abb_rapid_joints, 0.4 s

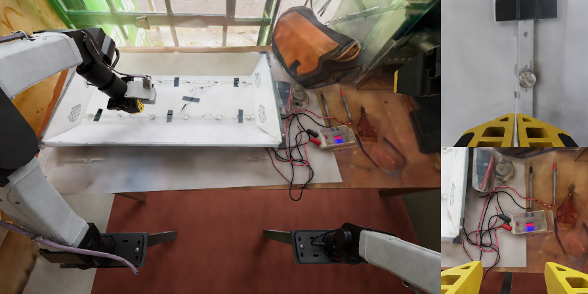R joints -12 78 99 -85 -6 -12, 275 -342 313, 46 2 -89, 2 -100 -1, 47. L joints 0 121 93 -61 16 91, 408 251 58, 3 -27 -96, -100 3 -4, 0. Camera 56 -3 563, 39 -1 -92, -1 -100 0
T_ROB_R: MoveAbsJ [-12.2,77.6,98.7,-84.7,-6.3,-11.6], vmax, fine, tool0;
T_ROB_R: g_MoveTo 47.4;
T_ROB_L: MoveAbsJ [-0.5,120.6,93.2,-60.8,16.2,91.3], vmax, fine, tool0;
T_ROB_L: g_MoveTo 0.0;

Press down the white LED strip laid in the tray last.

T_ROB_R: g_MoveTo 48.1;
T_ROB_L: MoveAbsJ [0.1,122.0,89.4,-57.6,16.2,91.3], vmax, fine, tool0;
